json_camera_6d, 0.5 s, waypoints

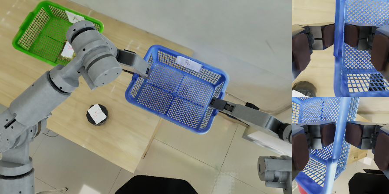R 257 29 911, -43 -23 87, 77 41 49, 16. L -25 -95 949, 25 9 96, 90 34 -26, 16. Camera 1712, -4 -30 -95
{"right": {"position": [0.257, 0.029, 0.911], "rotation": [0.474, -0.880, 0.003, 0.767, 0.415, 0.490], "gripper": 0.016}, "left": {"position": [-0.025, -0.095, 0.949], "rotation": [0.348, -0.937, -0.003, 0.904, 0.337, -0.265], "gripper": 0.016}}

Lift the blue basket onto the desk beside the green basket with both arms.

{"right": {"position": [0.155, -0.025, 0.934], "rotation": [0.493, -0.870, -0.009, 0.744, 0.417, 0.522], "gripper": 0.015}, "left": {"position": [-0.123, -0.150, 0.991], "rotation": [0.374, -0.927, -0.014, 0.900, 0.366, -0.238], "gripper": 0.015}}
